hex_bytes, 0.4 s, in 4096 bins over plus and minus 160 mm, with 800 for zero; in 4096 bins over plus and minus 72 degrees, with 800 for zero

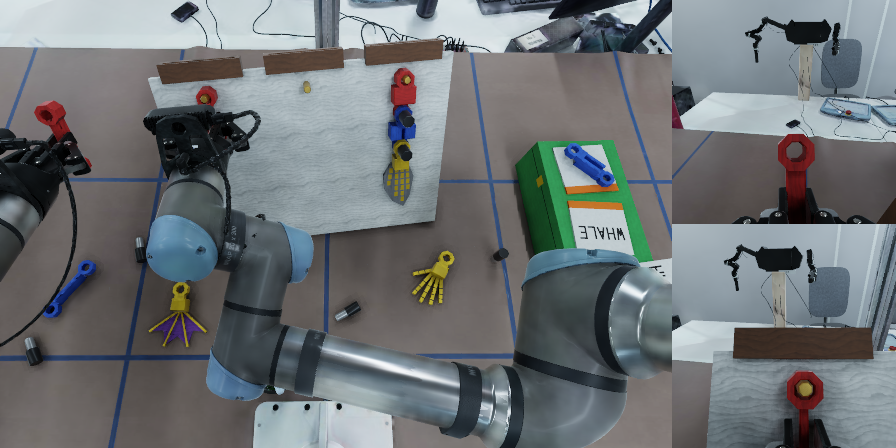R -207 543 387, -12 44 89, 99 0 14, 21. L -431 517 328, -12 45 88, 99 -1 13, 17. Camera 797, 1 94 35, 100 -2 0

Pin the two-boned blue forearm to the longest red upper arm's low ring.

7D09526188098137E9C3F80D8887E681180080BFDF
